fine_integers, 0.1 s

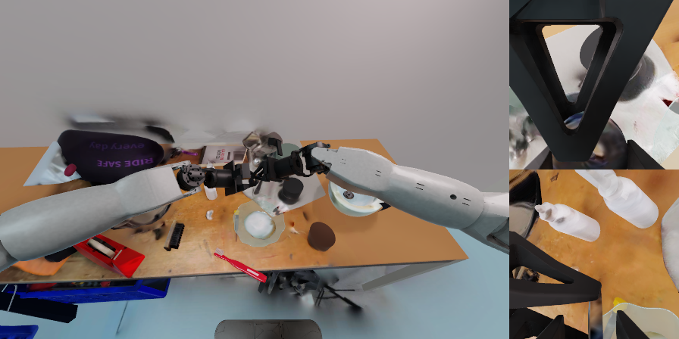R 548 49 183, 23 74 -63, 40 -66 -63, 28. L 543 69 169, 35 -79 -50, -89 -11 -45, 40. Base. Head 0 48. Camera 157 58 656, 66 0 -75, 0 -100 0
54765,4871,18350,-22680,-3648,-4857,2796,54252,6934,16860,16409,-18628,13722,4037,0,0,0,0,8465

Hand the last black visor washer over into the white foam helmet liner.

54249,5283,17235,-22730,-3655,-4637,2788,54255,6948,16859,16412,-18628,13722,2955,0,0,0,0,8465
